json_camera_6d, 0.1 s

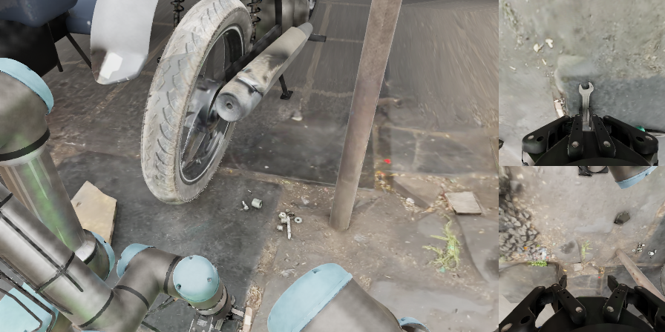R 529 13 780, 13 38 92, -97 -15 20, 87. L -66 357 1005, 10 52 85, -95 -19 23, 14. Camera 928, 0 -78 -63
{"right": {"position": [0.529, 0.013, 0.780], "rotation": [-0.213, 0.913, -0.348, -0.968, -0.149, 0.202], "gripper": 0.087}, "left": {"position": [-0.066, 0.357, 1.005], "rotation": [-0.280, 0.834, -0.476, -0.955, -0.192, 0.227], "gripper": 0.014}}

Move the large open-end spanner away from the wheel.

{"right": {"position": [0.529, 0.013, 0.780], "rotation": [-0.213, 0.913, -0.348, -0.968, -0.149, 0.202], "gripper": 0.088}, "left": {"position": [-0.066, 0.357, 1.005], "rotation": [-0.282, 0.833, -0.476, -0.955, -0.193, 0.227], "gripper": 0.044}}
